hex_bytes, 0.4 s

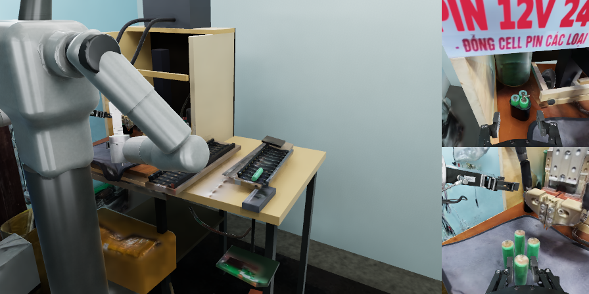R -373 461 1230, -29 26 92, 96 1 30, 27. L -459 408 1413, 55 34 76, 81 0 -59, 56. Camera 515, 0 36 93, 100 0 0

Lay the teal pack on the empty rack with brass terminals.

8087FA7C77FB801806857800800800800800800337
